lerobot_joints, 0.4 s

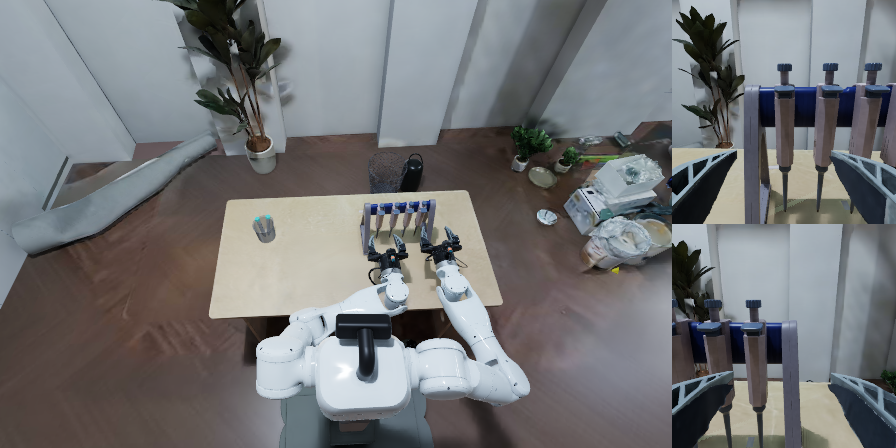R joints -94 -40 79 -105 49 -1 -14, 550 -307 230, 99 9 -6, 9 -100 -1, 78. L joints 54 -95 -18 -78 -36 5 77, 526 -110 216, 99 10 -8, 10 -99 -1, 77. Camera -183 43 1381, 55 2 -83, 2 -100 -1
{"right_j1.pos": -93.9, "right_j2.pos": -39.8, "right_j3.pos": 79.1, "right_j4.pos": -104.6, "right_j5.pos": 48.6, "right_j6.pos": -0.5, "right_j7.pos": -13.5, "right_grip.pos": 99, "left_j1.pos": 54.3, "left_j2.pos": -94.6, "left_j3.pos": -17.5, "left_j4.pos": -77.5, "left_j5.pos": -36.2, "left_j6.pos": 4.8, "left_j7.pos": 77.2, "left_grip.pos": 98}

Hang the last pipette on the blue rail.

{"right_j1.pos": -93.9, "right_j2.pos": -39.8, "right_j3.pos": 79.1, "right_j4.pos": -104.6, "right_j5.pos": 48.6, "right_j6.pos": -0.5, "right_j7.pos": -13.5, "right_grip.pos": 100, "left_j1.pos": 56.9, "left_j2.pos": -95.0, "left_j3.pos": -18.9, "left_j4.pos": -79.0, "left_j5.pos": -33.5, "left_j6.pos": 5.9, "left_j7.pos": 76.8, "left_grip.pos": 100}
